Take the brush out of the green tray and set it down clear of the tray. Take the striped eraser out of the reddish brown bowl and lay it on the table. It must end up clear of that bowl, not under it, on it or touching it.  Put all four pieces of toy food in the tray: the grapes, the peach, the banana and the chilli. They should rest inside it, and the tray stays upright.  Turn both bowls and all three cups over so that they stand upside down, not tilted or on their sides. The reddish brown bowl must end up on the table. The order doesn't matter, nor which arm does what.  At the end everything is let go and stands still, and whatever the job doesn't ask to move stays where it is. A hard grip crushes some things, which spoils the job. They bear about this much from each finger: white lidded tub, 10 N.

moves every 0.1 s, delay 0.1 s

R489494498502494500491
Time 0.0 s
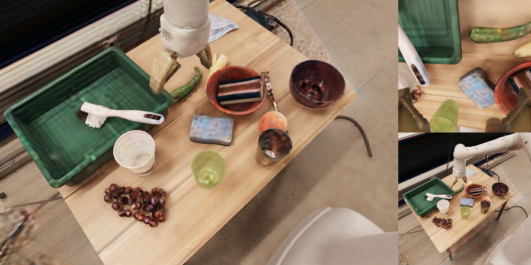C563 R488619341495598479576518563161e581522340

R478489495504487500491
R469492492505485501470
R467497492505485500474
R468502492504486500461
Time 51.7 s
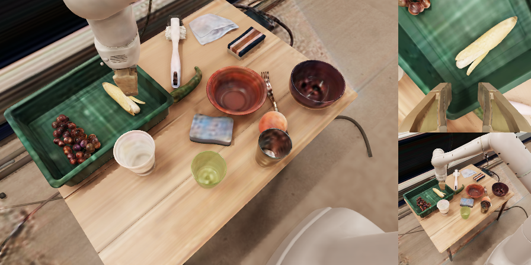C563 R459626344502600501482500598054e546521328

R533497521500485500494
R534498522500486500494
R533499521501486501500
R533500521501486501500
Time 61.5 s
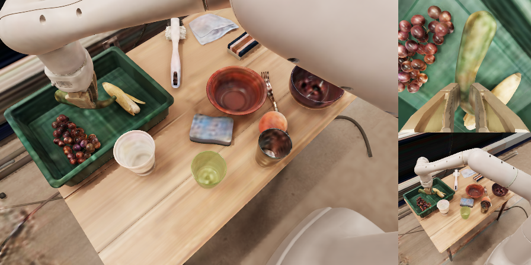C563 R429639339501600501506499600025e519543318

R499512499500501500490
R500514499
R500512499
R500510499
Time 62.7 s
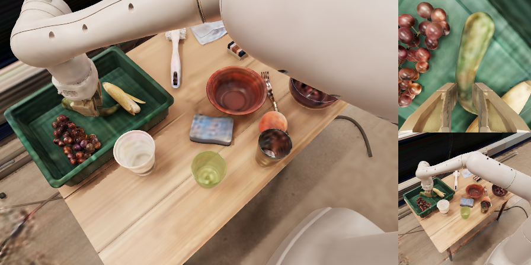C563 R429647339501600501508499600037e518548318

R500502499
hold
hold
R500484499
R500467499
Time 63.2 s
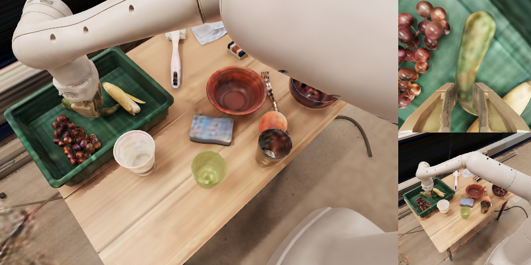C563 R429646339502600501508498600038e518546318

R510459498500506500500
R521460497500511500500
R530470498500511500505
R533479499500511501505
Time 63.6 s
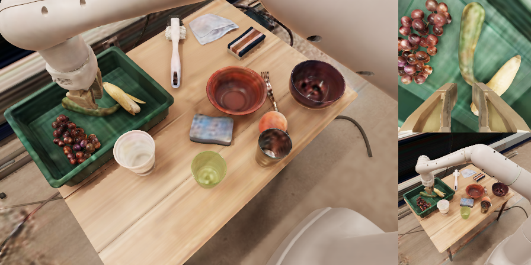C563 R435633338502600501518498598039e524536319

R521489500500506501500
R521490500500506500508
R529493496499509500508
R535491498500509500511
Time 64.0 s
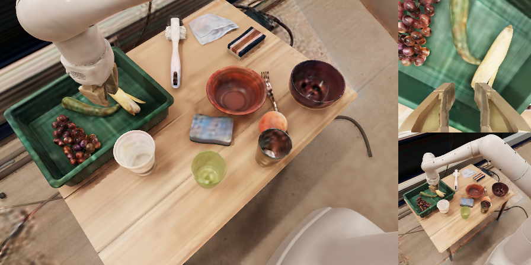C563 R445628336502600501530499595047e534526322

R535491499500510500508
R534492497500510501511
R535493498500510500508
R536493498500509500510
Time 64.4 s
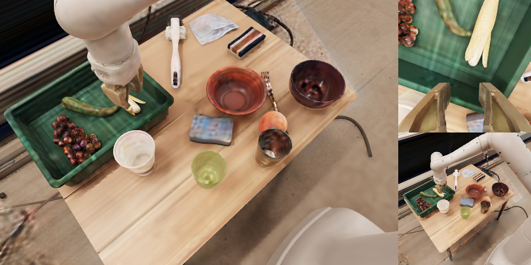C563 R459626335502600500544499590060e545518325

R535495497500509500507
R535495498500510500510
R534496498500510500508
R535496498500510500511
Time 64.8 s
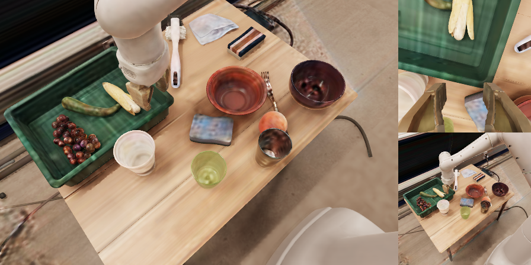C563 R473625334502600500557499582072e556511327

R535497497500510501508
R535497497500510501511
R536497497500509500508
R535497497500509500510
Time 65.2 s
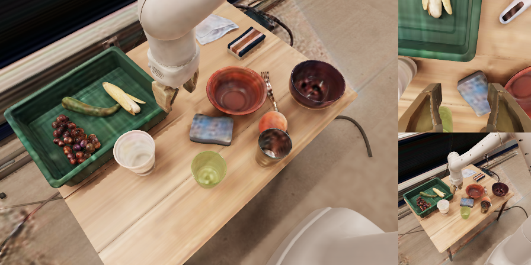C563 R487624332502600500568499573086e567505327

R535498497500510500507
R536499497500510500510
R536499496500510500508
R535499496500510500509
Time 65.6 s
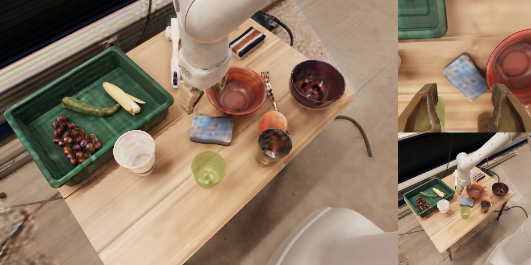C563 R501624331502600499578499563098e578500326

R535499497500510500506
R535500497500510500500
R535501497500510500500
R535501496500510500500
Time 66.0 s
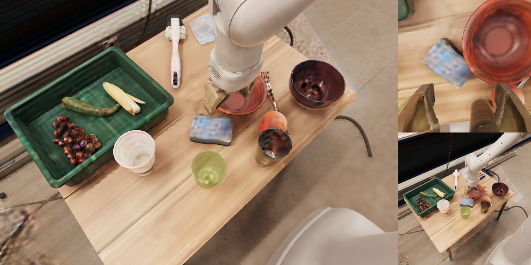C563 R515624329501600499586499551105e588496323

R536501496500510500500
R536502496500510500500e527495495
R535503497500510500500e526496495
R521502499500506500500
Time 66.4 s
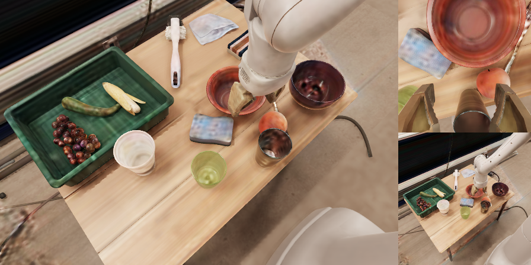C563 R529625328501600499593499537105e598493321

R518502499500505500500
R520504497500506500500
R522504498500506499500
R513502499500503500500
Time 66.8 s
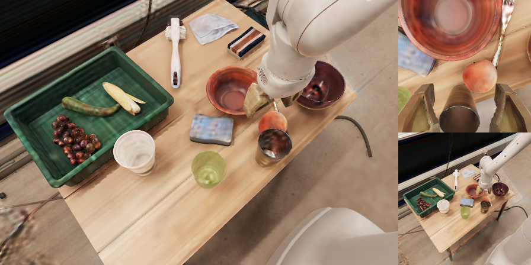C563 R537627327502600499596499529105e603492320

R509504499500503500500
R510506499500504500500
R509506498
R508505499500502500500
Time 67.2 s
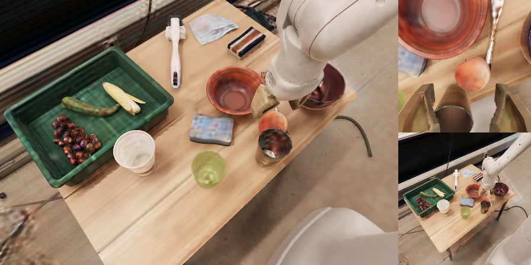C563 R541628327501600499597499525105e605491319

R506504499
R506504499500502500500
R505504499
R505504499500502499500
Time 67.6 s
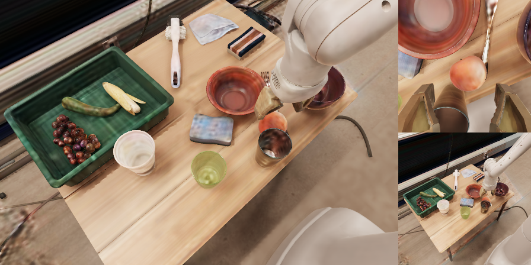C563 R543630327501600499597499522105e606491319

R505504499
R504504499
R502503499
R501502499
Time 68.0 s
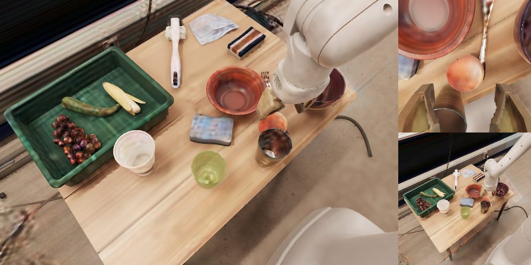C563 R545631327502600500598499521105e606492319

R501501499
R501501499
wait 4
R501513500
R501522500
R501523499
R500513499
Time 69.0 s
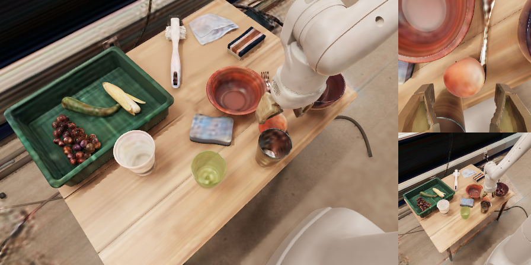C563 R545636327501600500598499520105e604494322

R500511499
R500512500
R500512499
R500509500
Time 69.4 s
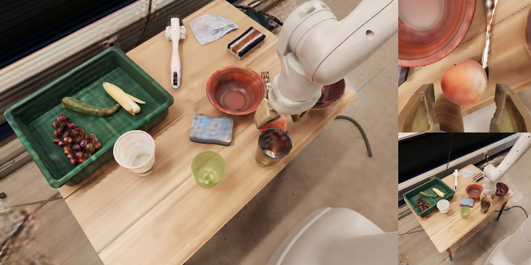C563 R545641326502600499598498520105e600497325

R500508500
R500507500
R500506500
R499505500
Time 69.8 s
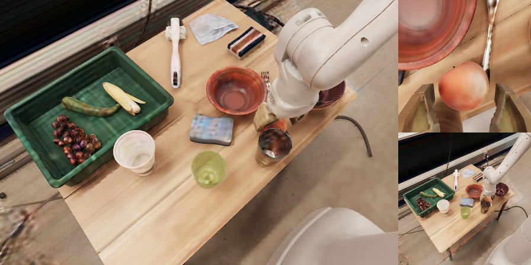C563 R545644326502600499598498521105e599498326

R499505500
R499504500
R500503501500500500460
R500501501500500500460
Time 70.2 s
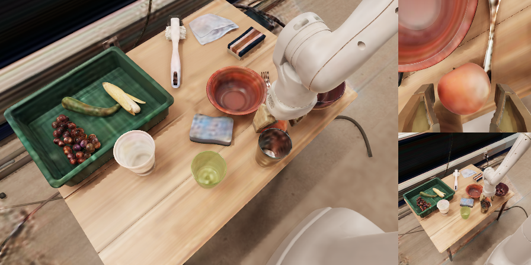C563 R545646326502600499598498521098e597499327

R500501501500500500460
R499500501500500500460
R499500500500500501460
R499500500500500501460
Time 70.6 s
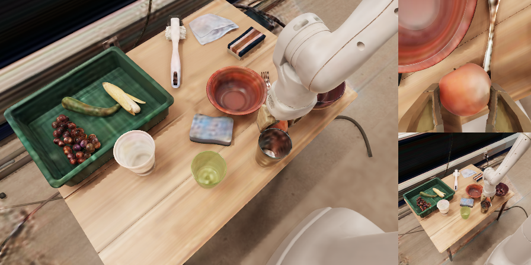C563 R545646326502600499598499521078e597500327

R500500501500500500460
hold
hold
R502486503
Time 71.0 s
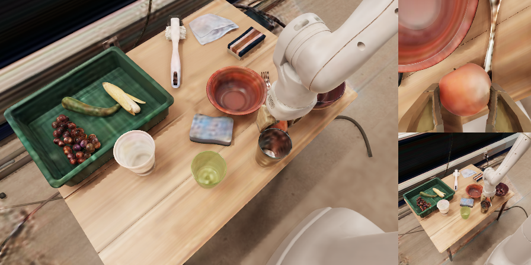C563 R545646326501600499598499521078e598499327

R505472505
R499454510501494501490
R493444511501489501490
R478451509501490502490
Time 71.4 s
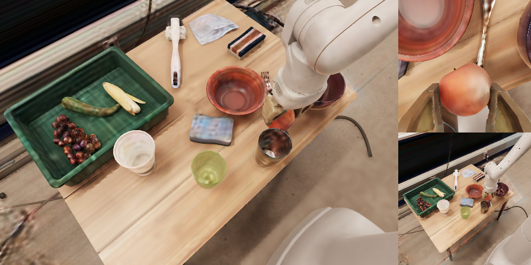C563 R546634327503600498596498528078e604494322

R467464507501491502490
R462477502501490501490
R462485501501491501490
R476493500500495500490
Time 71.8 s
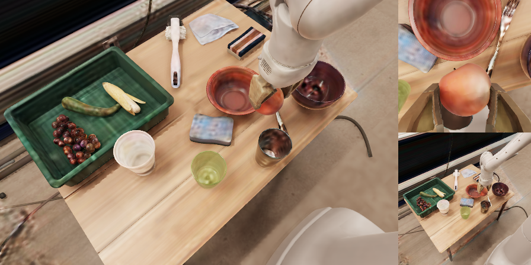C563 R534620329502600499591499541077e605490318

R476496499500495500490
R469494500500493500490
R476496499500495500490
R477498499500495500490
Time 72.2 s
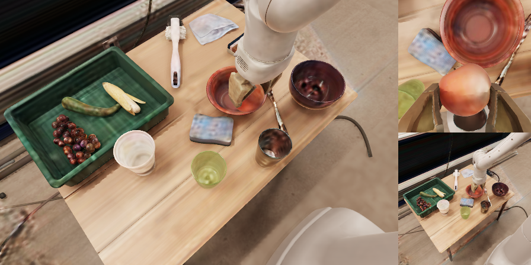C563 R524618329502600499588499548077e598492320

R470497500501492500490
R462497498500491501490
R462498498500492500490
R463499499500492500490
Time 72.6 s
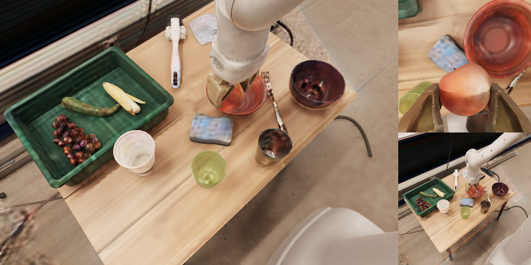C563 R512617329502600499582499557077e590494322

R462499498500491500490
R463500498500491500490
R462500498500491500490
R462501498500492500490
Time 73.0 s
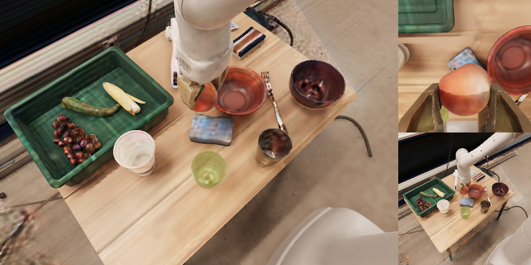C563 R497616328502600499575499567077e578498324

R462502498500492500490
R463502497500492500490
R463502497500492500490
R462503498500491500490
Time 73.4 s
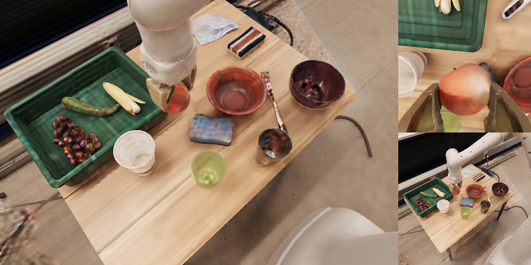C563 R483616328502600499567499575077e566503325

R462504498501491500490
R463505497501492500490
R463506497500492500490e471519500
R463507498500492500490e471521500
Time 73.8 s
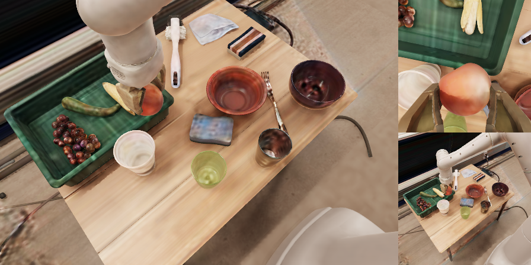C563 R468617327502600500557499582077e554509324

R464509496500492500490
R464512496500491500490
R465513497500491500490
R469519498500492500490
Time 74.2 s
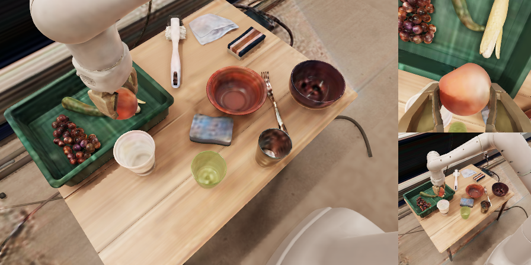C563 R454621326502600500546499589077e543517323

R471523498500492500490
R480527498500493500490
R488526497500494500490
R493522499501495500490
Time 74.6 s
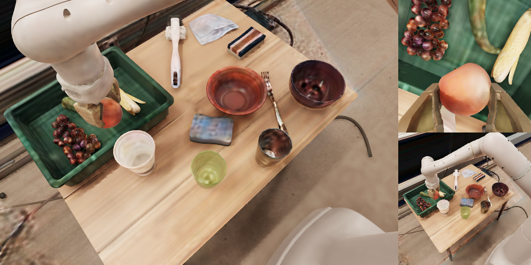C563 R444630325501600500536500593077e533525321

R495512500
R497510499
R498510500500499500490
R499511500
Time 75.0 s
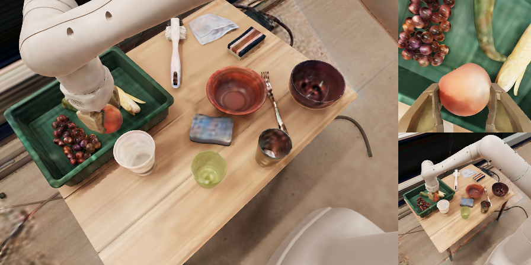C563 R443635325502600501533499594077e531529321

R498509500
R498507500500499500490
R498505500
R498505500
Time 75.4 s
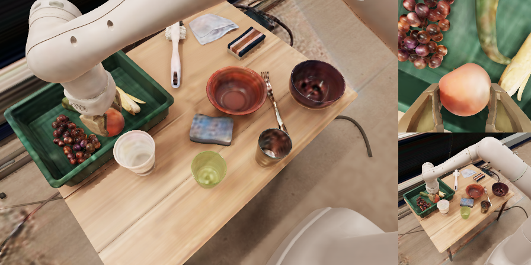C563 R443639325502600500532499595077e530531322

R498505500
R498505500501499501490
R498503500
R499501499500499500515
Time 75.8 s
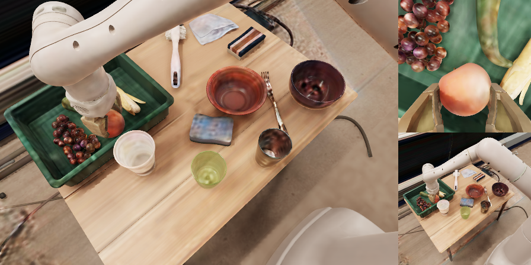C563 R443641325502600501531499595077e529532322

R499501499500500500515
R499500499500500500513
hold
hold
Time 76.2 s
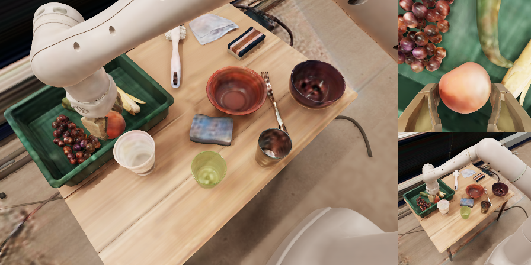C563 R443641326502600501531499595091e529532322

hold
R499484499
R499469499
R503458502502504500500
R510457504503507498500
